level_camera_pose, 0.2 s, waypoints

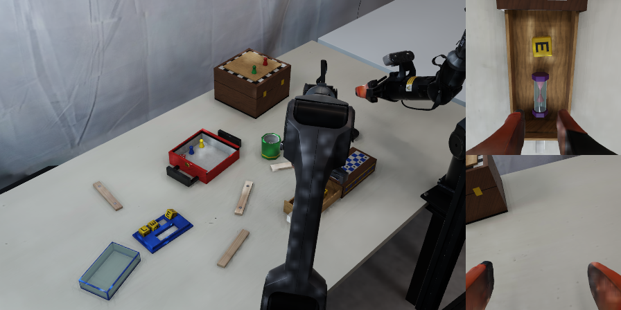R 359 764 1215, -56 45 69, 82 20 53, 71. L 166 795 876, 1 100 1, 72 0 -70, 23. Camera 870, 0 63 78, 100 0 0
R590691554444545569582520553071 L542699469501600501572500430023

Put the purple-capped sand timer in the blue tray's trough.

R590691554444545569582520554071 L541698468500600500572500431023
